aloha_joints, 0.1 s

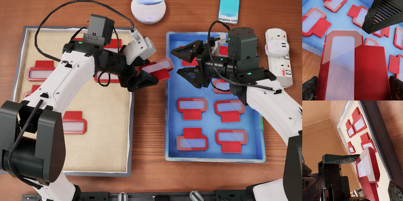R joints 12 94 53 0 -49 72, 369 -50 168, 34 84 -43, -40 -28 -87, 69. L joints -15 106 74 -38 48 41, 354 30 139, 3 -78 -62, -91 -28 31, 70. Camera 35 22 888, 30 0 -95, -1 -100 -1
[-0.267, 1.853, 1.285, -0.656, 0.844, 0.717, 0.77, 0.202, 1.644, 0.928, 0.007, -0.861, 1.262, 0.75]

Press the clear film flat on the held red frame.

[-0.287, 1.850, 1.281, -0.648, 0.842, 0.709, 0.60, 0.196, 1.649, 0.936, -0.005, -0.870, 1.250, 0.76]
